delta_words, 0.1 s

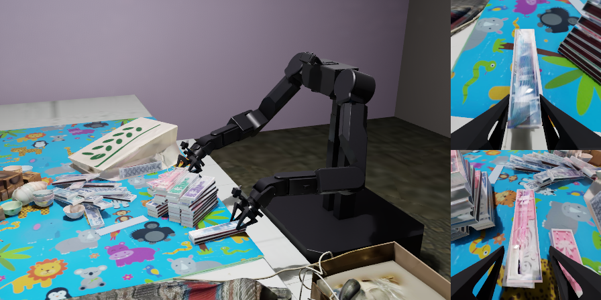R -190 796 1891, -61 60 -52, -65 -1 76, 76. L 37 821 1474, -65 69 -31, -43 1 90, 48. Camera 853, 0 34 94, 100 0 0

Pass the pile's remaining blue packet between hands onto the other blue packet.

R right 1 down 1 tipaway 0 close 2 L down 1 away 2 tipaway 0 close 11
